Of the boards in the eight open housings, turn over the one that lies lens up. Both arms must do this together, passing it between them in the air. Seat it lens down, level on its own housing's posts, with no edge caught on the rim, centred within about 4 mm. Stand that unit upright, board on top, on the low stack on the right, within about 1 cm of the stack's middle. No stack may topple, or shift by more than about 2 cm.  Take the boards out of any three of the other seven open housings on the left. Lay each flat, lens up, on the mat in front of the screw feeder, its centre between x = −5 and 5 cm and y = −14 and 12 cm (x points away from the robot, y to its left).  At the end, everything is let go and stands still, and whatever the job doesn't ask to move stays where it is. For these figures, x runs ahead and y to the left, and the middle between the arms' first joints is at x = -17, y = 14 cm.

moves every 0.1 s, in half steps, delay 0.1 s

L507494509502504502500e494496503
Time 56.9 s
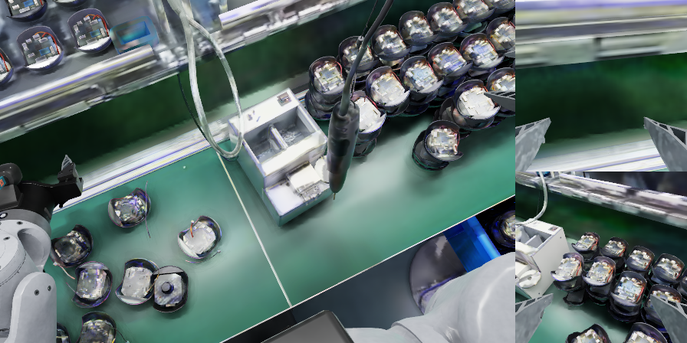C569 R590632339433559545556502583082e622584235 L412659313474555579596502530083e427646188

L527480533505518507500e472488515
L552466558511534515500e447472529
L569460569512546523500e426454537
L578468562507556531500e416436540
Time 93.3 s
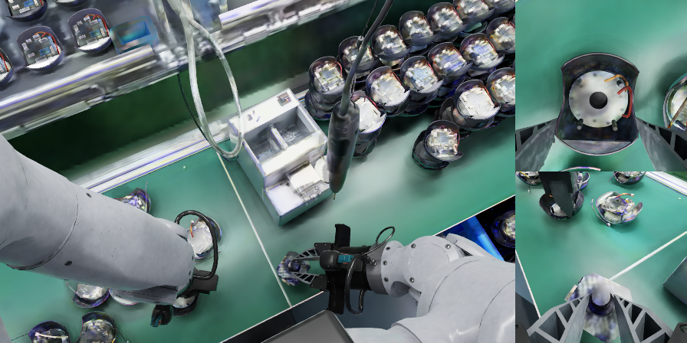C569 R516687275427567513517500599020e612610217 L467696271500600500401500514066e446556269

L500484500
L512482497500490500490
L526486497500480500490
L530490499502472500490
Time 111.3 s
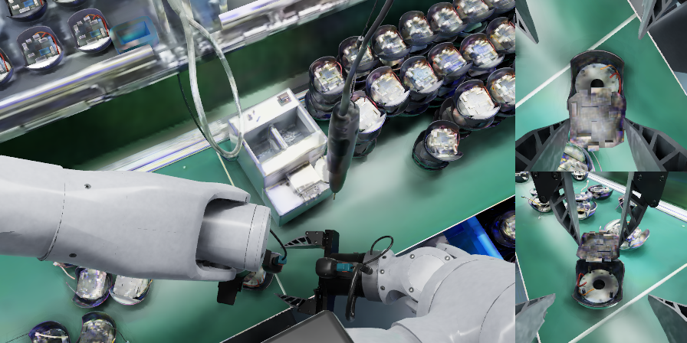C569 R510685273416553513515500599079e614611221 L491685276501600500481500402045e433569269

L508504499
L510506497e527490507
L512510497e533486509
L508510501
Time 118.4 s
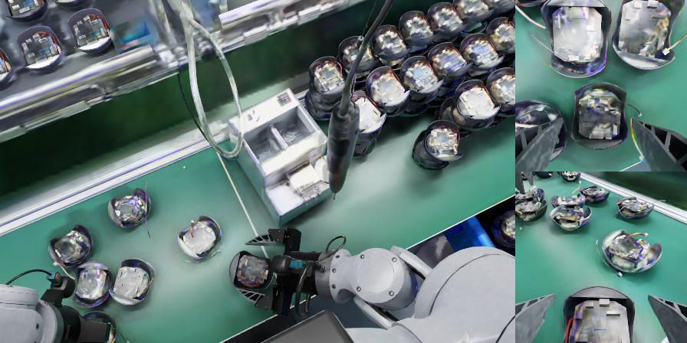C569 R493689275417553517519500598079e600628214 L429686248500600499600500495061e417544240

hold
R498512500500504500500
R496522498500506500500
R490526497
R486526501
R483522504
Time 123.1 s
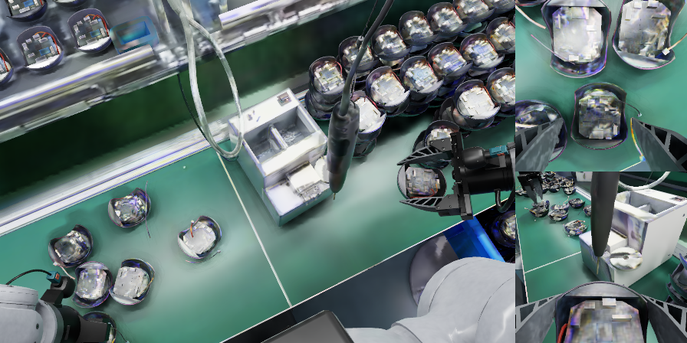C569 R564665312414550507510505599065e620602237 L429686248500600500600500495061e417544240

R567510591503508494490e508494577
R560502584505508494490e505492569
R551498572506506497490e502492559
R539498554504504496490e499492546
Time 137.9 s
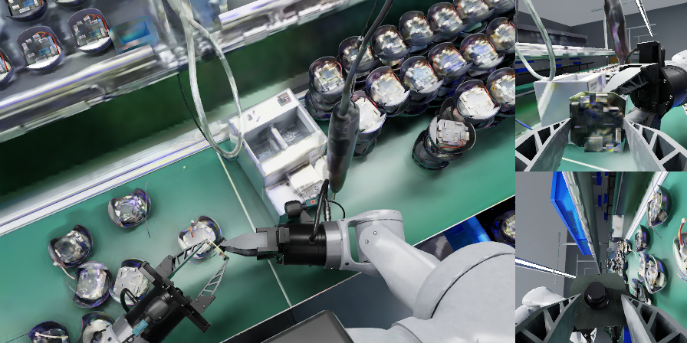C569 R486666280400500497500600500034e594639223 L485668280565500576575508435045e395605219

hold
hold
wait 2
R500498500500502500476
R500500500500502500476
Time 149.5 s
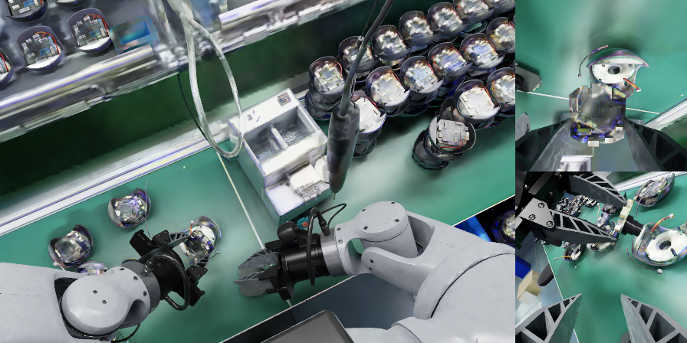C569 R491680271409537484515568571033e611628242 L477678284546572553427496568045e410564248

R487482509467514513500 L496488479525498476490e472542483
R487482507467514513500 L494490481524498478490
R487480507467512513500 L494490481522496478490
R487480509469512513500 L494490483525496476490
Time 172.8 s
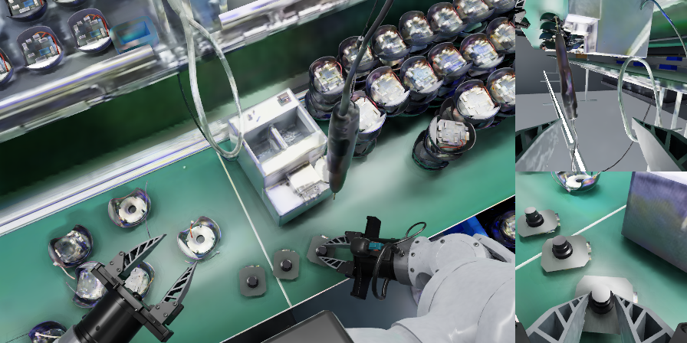C569 R530696283429567522529500596021e613608218 L474645277565500576424507565061e392586198

R498500500500498500514
R498500500500498500513
R498500500500500500510
hold
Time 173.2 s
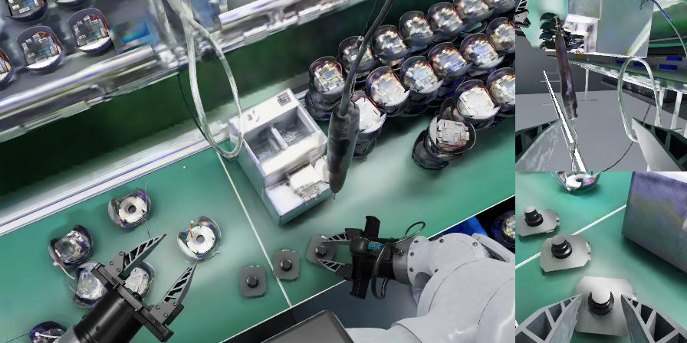C569 R530696283429567522529499596033e613608218 L474645277565500576424507565061e392586198

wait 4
R500486502
R500474502
R514434499500486504500
R529404495499474508500
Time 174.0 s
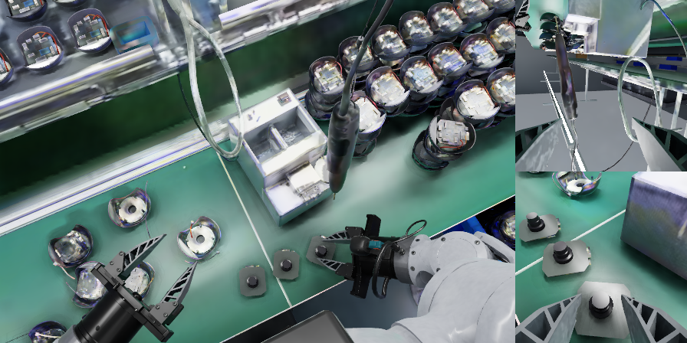C569 R531690283427566519526501597033e614604218 L474645277565500576424507565061e392586198

R542410498503466506500
R549432497503464506500
R534466501502480504500
R516492504
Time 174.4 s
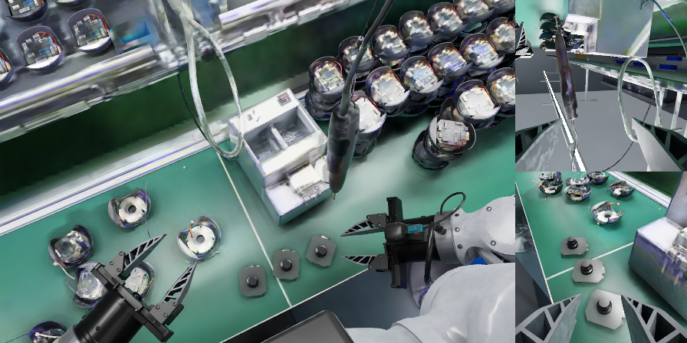C569 R537676283421562505506500600033e617596220 L474645277565500576424507565061e392586198

hold
hold
hold
hold
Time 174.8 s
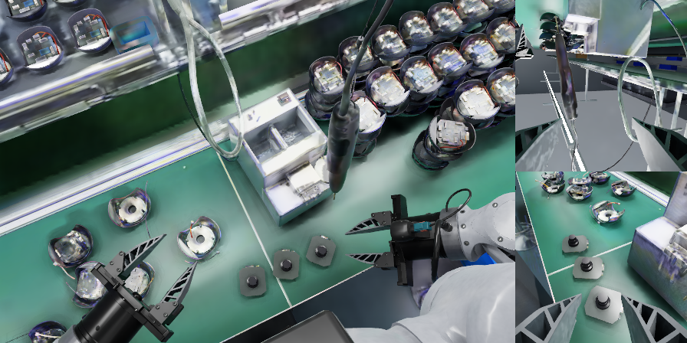C569 R538675283421562504505500600033e617595220 L474645277565500576424507565061e392586198

hold
hold
hold
hold
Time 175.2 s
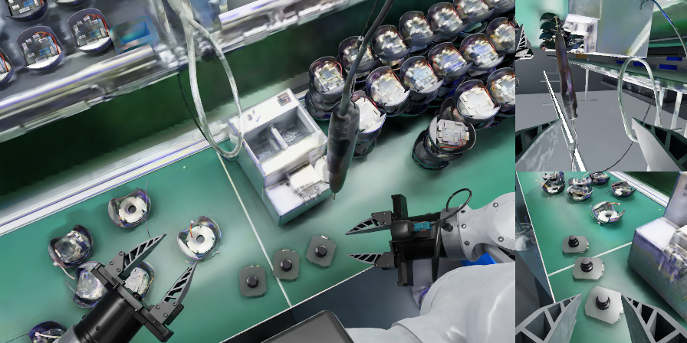C569 R538675283421561504505500600033e617595220 L474645277565500576424507565061e392586198

hold
hold
hold
hold
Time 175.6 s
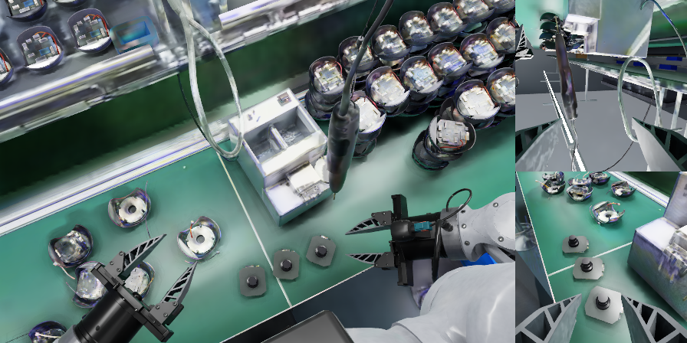C569 R538675283421561504505500600033e617595220 L474645277565500576424507565061e392586198

hold
hold
hold
hold
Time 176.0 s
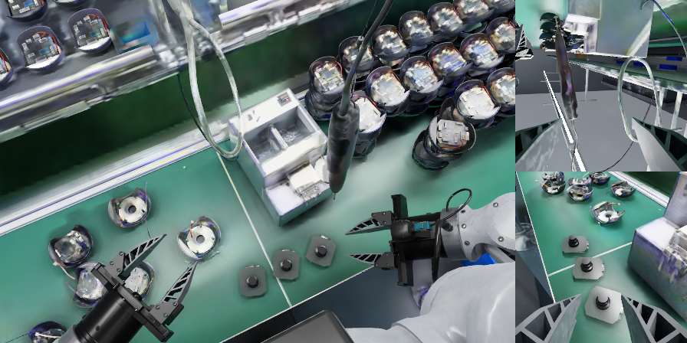C569 R538675283421561504505500600033e617595220 L474645277565500576424507565061e392586198

done
